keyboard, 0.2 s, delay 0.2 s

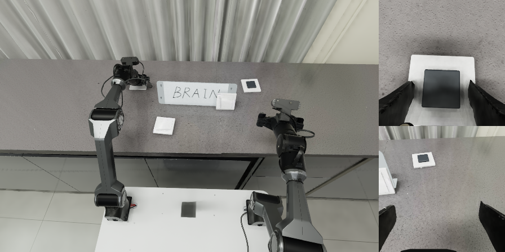R 310 620 440, 18 53 83, 98 -4 -19, 97. L -274 762 766, 0 83 56, 100 0 0, 65. Camera 785, -1 84 54, 100 1 0

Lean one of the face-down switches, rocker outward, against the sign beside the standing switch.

L> x56
